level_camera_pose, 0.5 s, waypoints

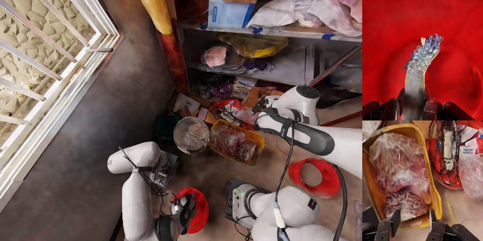R 352 768 237, -8 100 -2, 71 7 70, 49. L -137 1269 -325, 5 99 14, 99 -3 -13, 33. Camera 1346, -16 92 36, 99 17 0
R588692309492600498571507570049 L466817169505599514599497487033

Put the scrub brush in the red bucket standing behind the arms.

R588692309492600498571507570050 L466828167503599512599498490057
